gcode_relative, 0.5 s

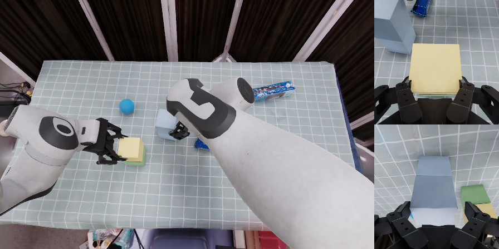R 513 51 137, 2 58 -82, -100 7 2, 85. L 403 214 123, 5 -57 -82, -100 -8 0, 59. Camera 236 -17 842, 36 3 -93, 9 -100 1

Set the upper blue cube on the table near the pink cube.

T1 G91 G1 X-1.9 Y-2.3 Z-0.3 A0.1 B-0.4 C-0.5 S40.8
T2 G91 G1 X-0.3 Y-4.9 Z32.4 A0.1 B0.0 C-0.2 S84.7
